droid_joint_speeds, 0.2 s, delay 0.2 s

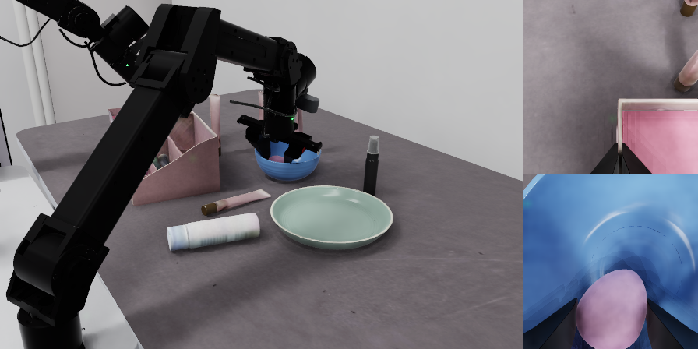R joints 24 140 124 -52 -11 1, 495 -47 34, 22 32 -92, 44 -88 -20, 42. L joints -12 86 54 -18 1 0, 383 223 111, 63 -13 -77, -21 -98 0, 2. Camera -55 -793 415, 52 75 -40, 82 -57 0

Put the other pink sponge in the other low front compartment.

[0.01, -0.03, -0.08, 0.04, -0.01, -0.03, 0.67, 0.00, 0.00, 0.00, 0.00, 0.00, 0.00, 1.00]
